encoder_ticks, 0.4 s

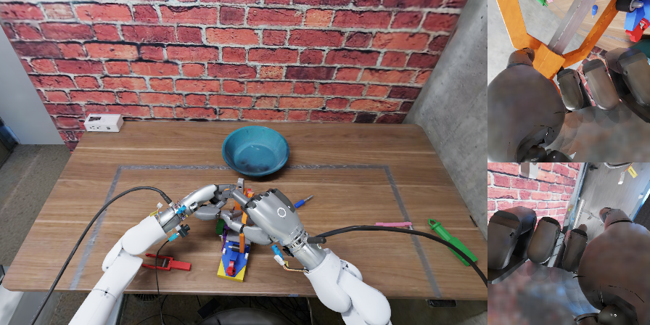R joints -73 -23 -11 -126 -59 28 -15, 405 57 322, 38 87 -31, -60 -3 -80, 26, tips -19 -138 247, -17 -172 247, -3 -137 150, 18 -140 143, 34 -151 127. L joints 50 27 16 -79 -1 -34 -17, 505 28 176, -17 -95 -26, 98 -18 1, 37, tips -48 143 238, -46 187 238, -19 146 142, 0 150 131, 19 159 122. Camera 41 8 890, 66 1 -75, 2 -100 0
1213,1788,1924,610,1373,2372,1878,26,-19,-138,247,-17,-172,247,-3,-137,150,18,-140,143,34,-151,127,2612,2359,2235,1148,2034,1665,1850,37,-48,143,238,-46,187,238,-19,146,142,0,150,131,19,159,122

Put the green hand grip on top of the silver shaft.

1189,1763,1999,613,1417,2329,1945,48,-23,-129,249,-20,-183,250,-3,-137,150,18,-140,143,34,-151,127,2602,2383,2217,1169,1989,1647,1815,40,-48,143,238,-46,186,238,-19,146,142,0,150,131,19,159,122
